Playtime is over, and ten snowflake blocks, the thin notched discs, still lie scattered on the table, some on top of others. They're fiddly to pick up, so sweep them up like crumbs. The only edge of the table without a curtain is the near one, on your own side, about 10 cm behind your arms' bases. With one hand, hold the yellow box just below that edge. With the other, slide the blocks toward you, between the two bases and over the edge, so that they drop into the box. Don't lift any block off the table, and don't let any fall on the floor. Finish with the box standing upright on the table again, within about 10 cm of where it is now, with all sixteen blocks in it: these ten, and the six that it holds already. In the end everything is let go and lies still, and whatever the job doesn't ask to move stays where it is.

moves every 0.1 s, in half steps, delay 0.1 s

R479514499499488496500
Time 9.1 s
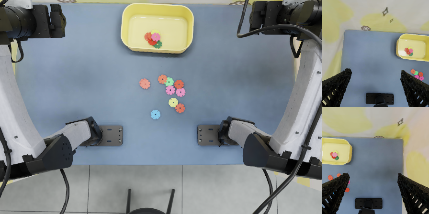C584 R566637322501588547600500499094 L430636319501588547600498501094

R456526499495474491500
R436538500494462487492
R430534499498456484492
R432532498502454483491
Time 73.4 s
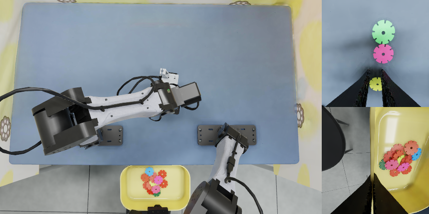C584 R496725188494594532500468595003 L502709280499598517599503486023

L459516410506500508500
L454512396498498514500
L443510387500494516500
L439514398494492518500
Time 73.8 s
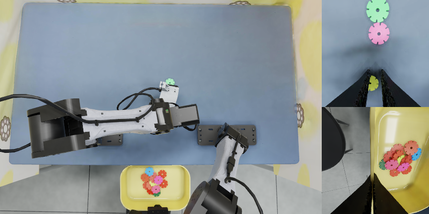C584 R496725188494594532500468595003 L502709270503597525598502481023

L439516413492486516500
L439520413491488517500
L438516409489490519500
L440512408486490518500
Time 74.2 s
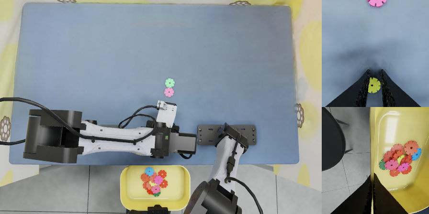C584 R496725188494594532500468595003 L500709257504596526598501482023

L441510403485490517500
L446506405485488517500
L451510406487488516500
L458510408488490514500
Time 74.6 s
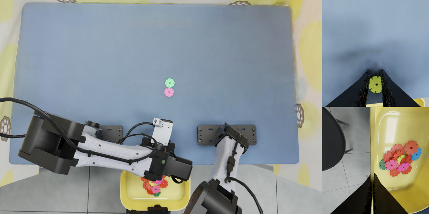C584 R496725188494594532500468595003 L497709243504597524598501481023

L465512410490494513500
L469500412489498511500
L471482403487500510500
L479460428487498510500
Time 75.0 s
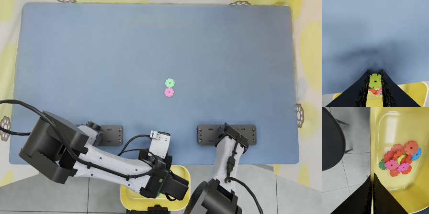C584 R496725188494594532500468595003 L495709232504598521598501479023

L489442483491492507500
L493452552498488507500
L487462577501492504500
L487474587
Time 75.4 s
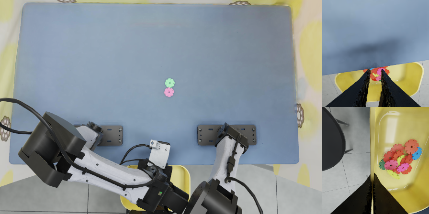C584 R496725188494594532500468595003 L495704227503599515598500482023

L482488590502506506500
L488492591505508506500
L497492587504510505500
L507490583504512502500
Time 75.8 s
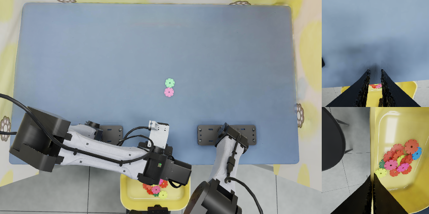C584 R496725188494594532500468595003 L495703241501599515599501487023

L511490585506512501500
L516490584504512499500
L520490584506512498500
L521490585508512497500
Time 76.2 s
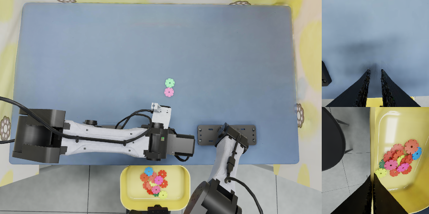C584 R496725188494594532500468595003 L496703254499599515599503487023

L526488584508512497500
L531488588509512498500
L535488590509512498500
L539484591509512495500
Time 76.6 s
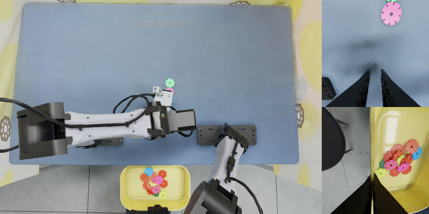C584 R496725188494594532500468595003 L498703266499599515599503487023

L536484594509512495500
L536486594510510497500
L536488594510510497500
L536488594510510497500
